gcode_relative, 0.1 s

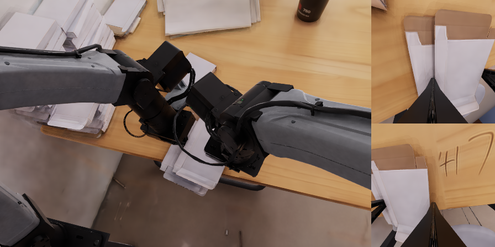R 237 -10 31, 14 7 -99, -27 -96 -10, 0. L 261 102 20, 0 -33 -94, -24 -92 32, 0. Camera 40 -10 558, 43 19 -88, 23 -97 -10

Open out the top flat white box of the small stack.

T1 G91 G1 X-0.3 Y0.1 Z0.3
T2 G91 G1 X-1.4 Y-5.1 Z-0.2
